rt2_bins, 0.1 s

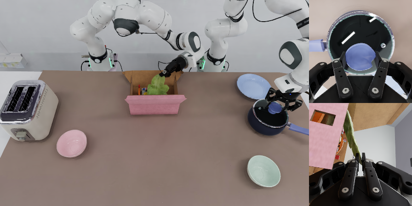R 320 15 135, 69 -72 7, 13 22 97, 9. L 523 560 128, 1 0 -100, -57 -82 0, 62. Camera 1052 -32 900, -58 1 -81, 0 100 2

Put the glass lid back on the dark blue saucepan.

0 128 128 128 128 128 128 229 128 128 128 128 128 128 193
